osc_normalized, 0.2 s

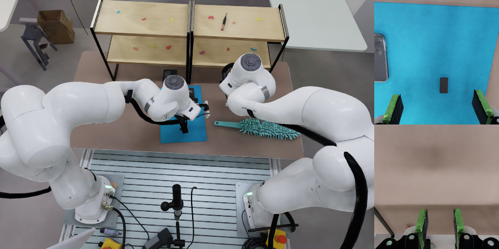R 465 -232 117, 28 0 -96, -1 100 0, 36. L 306 -9 49, 2 -11 -99, -98 -21 0, 87. Camera -170 -28 1041, 43 0 -90, 4 -100 2

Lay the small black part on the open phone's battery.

[0.000, 0.000, 0.000, 0.000, 0.000, 0.000, 0.17, -0.049, 0.007, -0.013, -0.006, -0.002, -0.017, -0.99]
